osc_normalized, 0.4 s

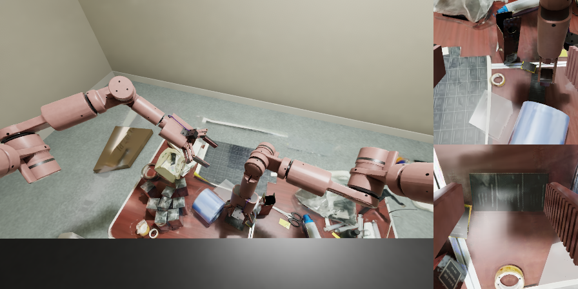R 289 -77 84, -12 8 -99, 50 87 1, 55. L 424 19 329, -26 -77 -59, -95 32 0, 78. Base. Camera 63 0 868, 61 1 -79, 0 -100 -1

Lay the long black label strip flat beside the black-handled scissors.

[-0.011, -0.008, -0.356, -0.003, 0.003, -0.003, -0.34, 0.000, 0.000, 0.000, 0.000, 0.000, 0.000, -0.89, 0.000, 0.000, 0.000]
